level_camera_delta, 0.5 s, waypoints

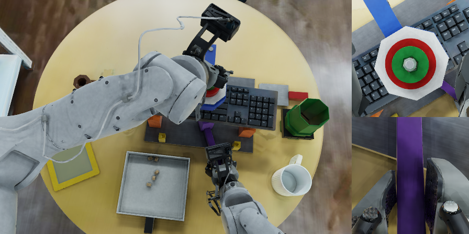R 125 886 170, -19 57 80, 97 0 23, 22. L 85 574 316, 41 72 56, 80 2 -60, 70. Camera 918, 0 95 31, 100 0 0

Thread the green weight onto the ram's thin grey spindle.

R496500514500500500478 L500500500500500500501
